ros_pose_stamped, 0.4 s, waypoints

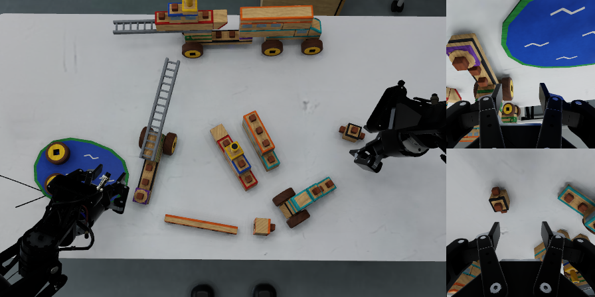R 420 -269 111, 21 27 -94, -84 55 -2, 60. L 361 259 72, 66 -22 -72, 35 93 4, 50. Camera 166 21 1005, 26 0 -97, -1 -100 0
right_pose: {position: {x: 0.4196, y: -0.2686, z: 0.1113}, orientation: {x: -0.470, y: 0.865, z: 0.072, w: 0.158}}
right_gripper: {position: 0.0603}
left_pose: {position: {x: 0.3615, y: 0.2591, z: 0.0717}, orientation: {x: 0.174, y: 0.911, z: -0.051, w: 0.370}}
left_gripper: {position: 0.0502}

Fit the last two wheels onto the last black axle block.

right_pose: {position: {x: 0.4583, y: -0.2878, z: 0.0603}, orientation: {x: -0.384, y: 0.914, z: 0.049, w: 0.119}}
right_gripper: {position: 0.0608}
left_pose: {position: {x: 0.3571, y: 0.3090, z: 0.0731}, orientation: {x: 0.208, y: 0.947, z: -0.033, w: 0.241}}
left_gripper: {position: 0.0611}
